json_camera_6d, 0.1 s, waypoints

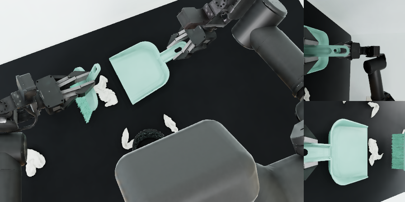R 67 -141 1149, -61 50 62, -46 -86 24, 30. L -164 -52 1030, 87 -38 30, 46 85 -25, 19. Camera 1128, 0 -27 -96
{"right": {"position": [0.067, -0.141, 1.149], "rotation": [-0.647, 0.134, -0.750, -0.455, -0.858, 0.239], "gripper": 0.030}, "left": {"position": [-0.164, -0.052, 1.030], "rotation": [0.159, -0.353, -0.922, 0.459, 0.853, -0.247], "gripper": 0.019}}

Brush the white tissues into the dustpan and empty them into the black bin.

{"right": {"position": [0.064, -0.139, 1.155], "rotation": [-0.648, 0.132, -0.750, -0.454, -0.858, 0.241], "gripper": 0.000}, "left": {"position": [-0.163, -0.051, 1.035], "rotation": [0.154, -0.350, -0.924, 0.459, 0.854, -0.246], "gripper": 0.000}}
